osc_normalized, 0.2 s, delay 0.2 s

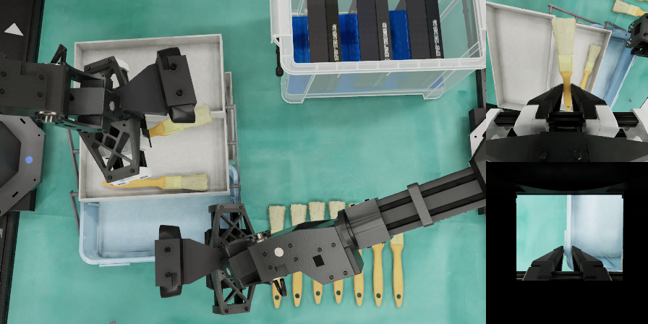R -166 67 67, -3 41 -91, 100 6 0, 11. L 5 156 187, 5 -19 -98, -97 -25 0, 12. Camera -150 0 799, 18 3 -98, 1 -100 -2

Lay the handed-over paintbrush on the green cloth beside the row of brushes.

[0.027, -0.077, 0.148, 0.055, 0.038, -0.006, -0.24, -0.007, -0.068, 0.111, -0.211, 0.041, 0.059, 1.00]
